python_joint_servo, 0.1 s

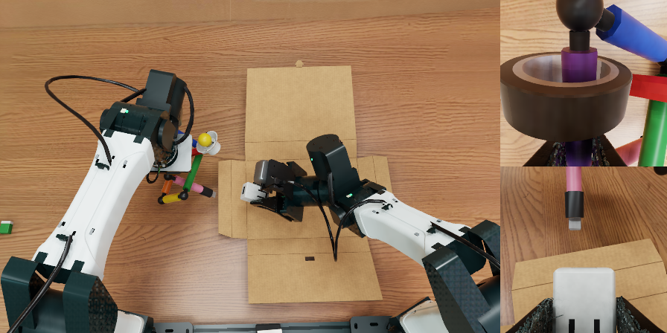R joints 28 92 39 8 -42 -34, 270 18 88, 15 83 -53, 98 -18 -1, 34. L joints -14 93 78 -65 -6 -12, 320 188 150, 19 6 -98, -2 -100 -7, 14. Camera 20 33 895, 36 0 -93, -3 -100 -1
right.servo_j([0.497, 1.609, 0.681, 0.135, -0.739, -0.591])
right.gripper.move(0.034)
left.servo_j([-0.243, 1.616, 1.354, -1.135, -0.101, -0.209])
left.gripper.move(0.014)

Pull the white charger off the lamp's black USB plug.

right.servo_j([0.462, 1.560, 0.789, -0.171, -0.668, -0.819])
right.gripper.move(0.000)
left.servo_j([-0.246, 1.583, 1.291, -1.101, -0.126, -0.235])
left.gripper.move(0.000)
